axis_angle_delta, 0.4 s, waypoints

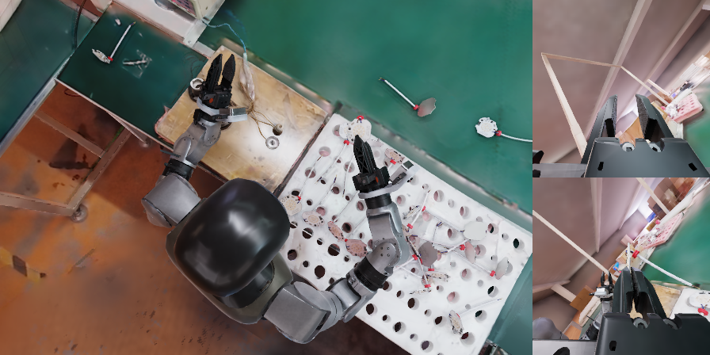R 314 -34 221, 50 85 19, 63 -20 -75, 2. L 269 265 224, 71 19 68, 70 -32 -64, 25. Camera 41 -37 987, 13 11 -98, 66 -75 0

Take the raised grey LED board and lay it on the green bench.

right position: 1.1 3.3 1.0; rotation: 0.78 0.36 0.51 6.7; gripper: 0.0
left position: 1.3 -10.5 0.5; rotation: 0.85 0.13 -0.52 29.6; gripper: 2.6
